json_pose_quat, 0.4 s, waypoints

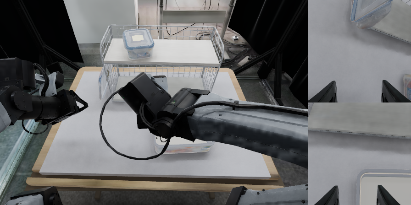R 264 -25 143, 71 8 -70, 10 -99 0, 41. L 279 212 136, 59 -31 -74, 12 -88 46, 49. Camera -72 -27 565, 66 1 -75, 1 -100 0
{"right": {"position": [0.264, -0.025, 0.143], "rotation": [0.022, -0.922, -0.047, -0.385], "gripper": 0.041}, "left": {"position": [0.279, 0.212, 0.136], "rotation": [0.210, 0.924, 0.130, 0.292], "gripper": 0.049}}

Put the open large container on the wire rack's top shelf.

{"right": {"position": [0.257, -0.027, 0.096], "rotation": [0.013, -0.910, -0.023, -0.413]}, "left": {"position": [0.279, 0.212, 0.137], "rotation": [0.211, 0.924, 0.129, 0.293], "gripper": 0.050}}
